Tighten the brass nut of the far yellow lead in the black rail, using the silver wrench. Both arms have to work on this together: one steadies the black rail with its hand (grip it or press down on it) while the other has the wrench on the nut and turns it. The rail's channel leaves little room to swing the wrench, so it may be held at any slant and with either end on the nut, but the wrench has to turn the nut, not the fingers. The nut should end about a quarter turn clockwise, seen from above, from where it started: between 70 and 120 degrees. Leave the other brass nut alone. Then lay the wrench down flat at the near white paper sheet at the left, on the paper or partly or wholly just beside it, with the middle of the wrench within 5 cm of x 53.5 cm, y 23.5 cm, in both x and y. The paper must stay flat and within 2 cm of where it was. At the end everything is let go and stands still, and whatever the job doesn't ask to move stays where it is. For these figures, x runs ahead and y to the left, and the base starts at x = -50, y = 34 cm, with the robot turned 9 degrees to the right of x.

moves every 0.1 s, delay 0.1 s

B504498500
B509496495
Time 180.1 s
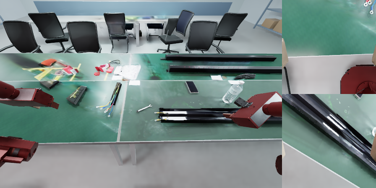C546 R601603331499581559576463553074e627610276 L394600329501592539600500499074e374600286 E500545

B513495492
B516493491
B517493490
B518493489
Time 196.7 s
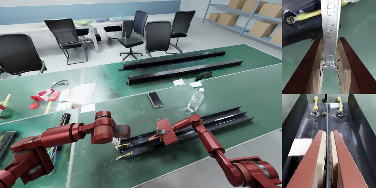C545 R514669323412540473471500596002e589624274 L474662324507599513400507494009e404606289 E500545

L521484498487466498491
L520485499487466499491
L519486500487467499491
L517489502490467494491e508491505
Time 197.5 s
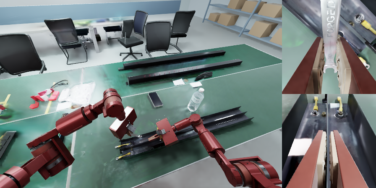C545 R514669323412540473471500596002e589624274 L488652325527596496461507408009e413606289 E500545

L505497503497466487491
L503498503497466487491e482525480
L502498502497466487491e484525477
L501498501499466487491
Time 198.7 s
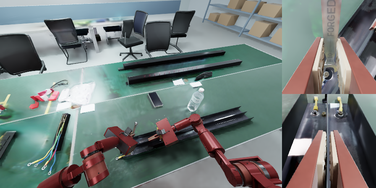C545 R514669323412540473471500596002e589624274 L490656325540573555581500442009e407635250 E500545

L500517499
L500511500
L500508500
L500504500
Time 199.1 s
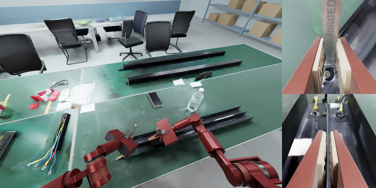C545 R514669323412540473471500596002e589624274 L490662324539573556581501442009e406636247 E500545

hold
hold
hold
L499502501
L498505501
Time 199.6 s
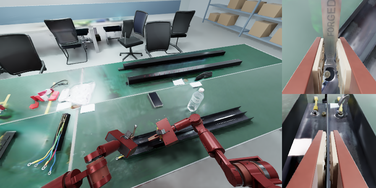C545 R514669323412540473471500596002e589624274 L489662324539573556581501442009e406637246 E500545

L497508500500499499491
L497508500
L498506500
L499503500
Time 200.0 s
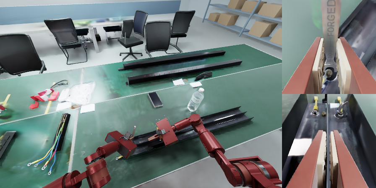C545 R514669323412540473471500596002e589624274 L489665324539573556582500442009e405637245 E500545

hold
hold
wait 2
L500502500
L500503500
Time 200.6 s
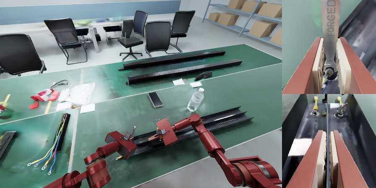C545 R514669323412540473471500596002e589624274 L488666324539573556582500442009e404637245 E500545

L499502500
L499501500500506500491
L499501500500512500491
L499500500500515500491
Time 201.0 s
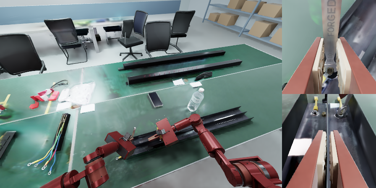C545 R514669323412540473471500596002e589624274 L488667324544573552576500435009e400636247 E500545

L501500500500517500491
L501500500500517500491
L500499500500517500491
L500499500500517500491
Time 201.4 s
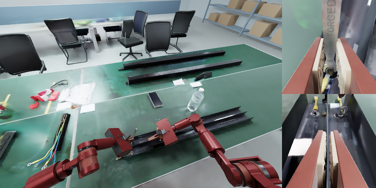C545 R514669323412540473471500596002e589624274 L489667323557573538556500417009e391632256 E500545

L500499499500517500491
L500499499500517500491
L500499499500517500491
L500499500500517500491
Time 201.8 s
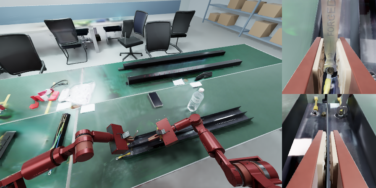C545 R514669323412540473471500596002e589624274 L489667322565573522531501405009e385625266 E500545

L500499500500517500491
L500498499500517500491
L501499499500517500491
L501499499500517500491
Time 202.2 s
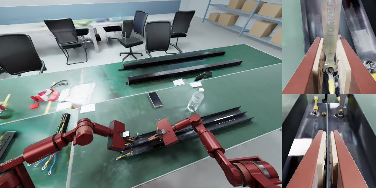C545 R514669323412540473471500596002e589624274 L489667322568573503504501400009e384618275 E500545

L500498499499517500491
L500498498499517500491
L501498499500518500491
L501498498500518500491
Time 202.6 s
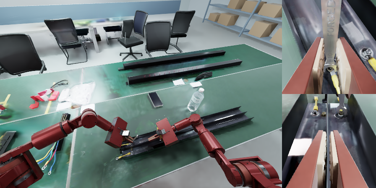C545 R514669323413540473471500596002e589624274 L489667321566573484477501403009e389612283 E500545

L500498498500517500491
L500499499500517500491
L500499499499517500491
L501498498499517500491
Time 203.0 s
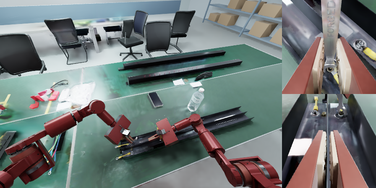C545 R514669323412540473471500596002e589624274 L489667320560573467451501413009e400606289 E500545

L501498498500517500491
L501498499500510500491
L502499500
hold
